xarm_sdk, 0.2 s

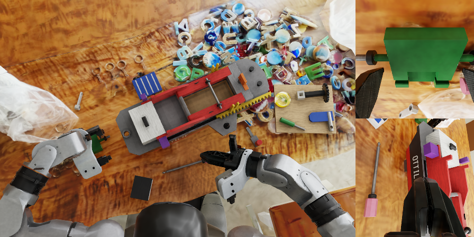R 197 -62 124, 21 85 -48, 66 24 71, 0. L 237 250 14, 21 11 -97, -45 89 0, 82. Camera 117 -2 846, 23 1 -97, 4 -100 0
right.set_servo_cartesian([197.2, -61.6, 123.5, 124.1, -30.7, 147.3])
right.set_gripper_position(0)
left.set_servo_cartesian([237.4, 250.1, 13.8, -180.0, 13.7, -153.2])
left.set_gripper_position(846)

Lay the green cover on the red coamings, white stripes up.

right.set_servo_cartesian([197.2, -61.5, 123.8, 124.0, -30.6, 147.3])
left.set_gripper_position(808)
